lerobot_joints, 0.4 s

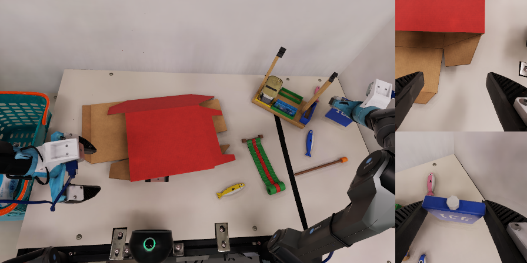R joints -43 106 -73 39 17 -48, 418 -602 108, 65 -35 -67, -45 -89 3, 83. L joints 15 75 -39 -42 66 117, 221 200 89, 16 -59 -79, -98 -19 -5, 92. Camera 2 -1 711, 47 -12 -88, -5 -99 10
{"right_j1.pos": -43.5, "right_j2.pos": 106.4, "right_j3.pos": -72.7, "right_j4.pos": 38.7, "right_j5.pos": 17.2, "right_j6.pos": -48.3, "right_grip.pos": 90, "left_j1.pos": 15.5, "left_j2.pos": 75.5, "left_j3.pos": -38.6, "left_j4.pos": -41.7, "left_j5.pos": 65.7, "left_j6.pos": 116.8, "left_grip.pos": 99}

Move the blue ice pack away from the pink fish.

{"right_j1.pos": -40.7, "right_j2.pos": 101.2, "right_j3.pos": -66.7, "right_j4.pos": 1.5, "right_j5.pos": 11.8, "right_j6.pos": -0.1, "right_grip.pos": 45, "left_j1.pos": 15.5, "left_j2.pos": 75.5, "left_j3.pos": -38.6, "left_j4.pos": -41.7, "left_j5.pos": 65.7, "left_j6.pos": 116.8, "left_grip.pos": 100}
